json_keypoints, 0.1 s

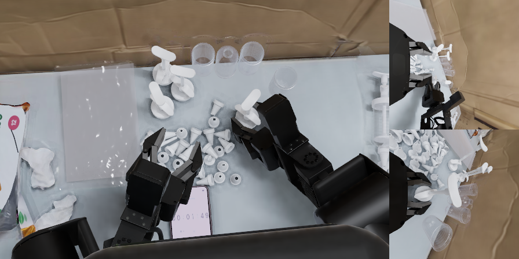R 346 -104 25, 64 37 -67, 50 -87 0, 45. L 284 30 152, 79 -39 -47, -44 -90 0, 52. Camera 162 13 920, 18 -1 -98, -8 -100 0
{"right": {"points": [268.7, -148.6, 105.4, 329.7, -76.1, 25.0, 361.9, -132.1, 24.9]}, "left": {"points": [189.2, 76.5, 208.6, 268.3, -2.5, 152.2, 299.9, 61.8, 152.0]}}

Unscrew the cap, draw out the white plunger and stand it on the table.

{"right": {"points": [268.7, -148.8, 105.5, 339.9, -94.0, 25.0, 351.9, -114.8, 25.0]}, "left": {"points": [189.2, 76.5, 208.5, 268.1, -3.0, 152.2, 300.2, 62.3, 152.0]}}
